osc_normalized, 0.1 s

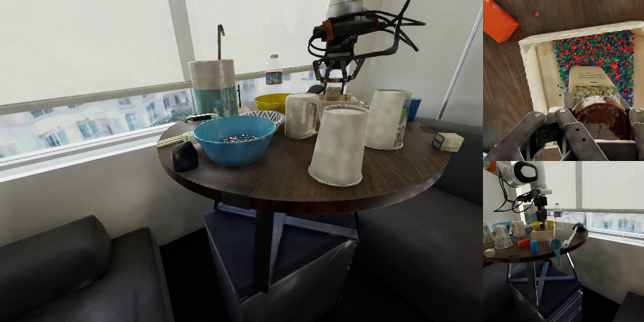R 569 -110 81, -1 -1 -100, 88 47 -1, 45. Camera 193 490 196, 75 -47 -47, -56 -82 -7

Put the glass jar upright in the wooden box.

[-0.001, 0.000, -0.005, 0.000, 0.000, 0.000, 0.87]
